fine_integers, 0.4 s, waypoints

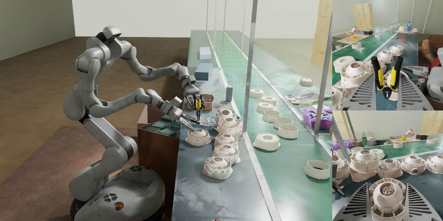R 555 12 92, 89 -2 -46, -5 -100 -5, 97. L 547 112 183, 54 -70 -45, -80 -60 -4, 61. Camera 970 -1673 824, -32 88 -34, 94 34 0
55492,1205,9219,-26628,1069,-16223,9674,54672,11232,18301,20945,-10844,13086,6118

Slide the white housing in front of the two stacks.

55843,1239,8560,-27075,735,-16294,9778,54876,11279,18243,21144,-10435,12751,2028
